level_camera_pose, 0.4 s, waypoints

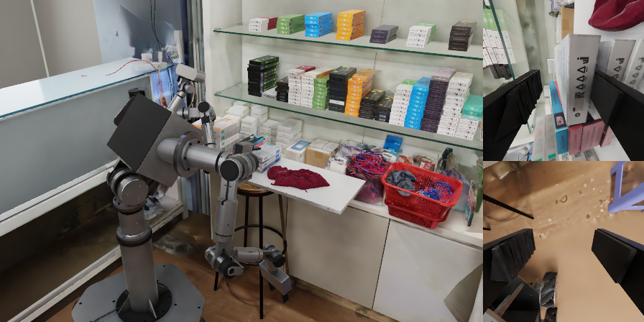R 165 1293 1300, 19 97 17, 61 2 -79, 72. L 73 838 1760, 57 24 79, -14 97 -19, 55. Base. Camera 928, 0 44 90, 100 0 0
R541823575519597517561502421072 L518710690557524579486597481055 B500500500

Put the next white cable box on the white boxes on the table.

L518709691552547572472588463054
